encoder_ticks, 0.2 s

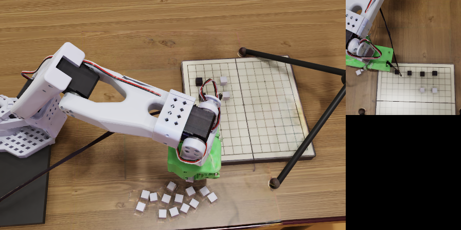R joints 25 37 -32 85 18, 237 -110 34, 0 0 -100, -98 18 0, 10. Camera 190 -262 526, 4 45 -89, 100 -8 0
2333,2465,1687,3010,2250,10

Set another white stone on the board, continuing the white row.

2275,2411,1699,3003,2222,0
